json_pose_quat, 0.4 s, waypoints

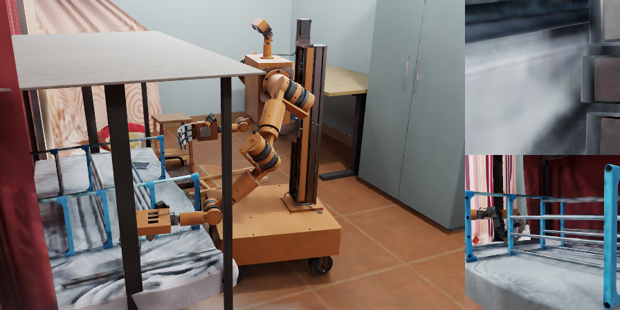R 321 -323 217, -5 99 12, -59 -12 80, 114, tips -131 -31 146, -225 -161 109, -204 -194 105, -174 -219 94. L 653 582 53, -11 -23 -97, 70 68 -24, 35, tips -135 62 127, -130 103 125, -106 129 125, -82 153 113. Base. Camera 591 2127 964, -17 -92 -34, -98 18 0
{"right": {"position": [0.321, -0.323, 0.217], "rotation": [0.217, -0.224, 0.626, 0.715], "gripper": 0.114, "thumb": [-0.131, -0.031, 0.146], "index": [-0.225, -0.161, 0.109], "middle": [-0.204, -0.194, 0.105], "ring": [-0.174, -0.219, 0.094]}, "left": {"position": [0.653, 0.582, 0.053], "rotation": [0.006, -0.383, -0.915, 0.127], "gripper": 0.035, "thumb": [-0.135, 0.062, 0.127], "index": [-0.130, 0.103, 0.125], "middle": [-0.106, 0.129, 0.125], "ring": [-0.082, 0.153, 0.113]}, "base": [0.000, 0.000, 0.000]}

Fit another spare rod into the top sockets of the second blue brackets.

{"right": {"position": [0.321, -0.323, 0.218], "rotation": [0.218, -0.224, 0.625, 0.715], "index": [-0.225, -0.161, 0.110], "middle": [-0.203, -0.194, 0.105]}, "left": {"position": [0.653, 0.582, 0.049], "rotation": [0.004, -0.383, -0.915, 0.126], "thumb": [-0.135, 0.061, 0.127], "index": [-0.130, 0.102, 0.125], "middle": [-0.105, 0.128, 0.125], "ring": [-0.081, 0.153, 0.113]}}
